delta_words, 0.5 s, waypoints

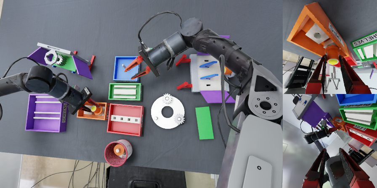R -133 507 143, -88 21 -43, 46 66 -60, 30. L -322 606 29, 32 89 -33, 69 2 72, 29. Camera 676, -19 97 13, 98 19 0

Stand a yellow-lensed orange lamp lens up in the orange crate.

R tipaway 0 open 1 L right 6 down 1 near 8 tipaway 8 tipleft 6 close 29
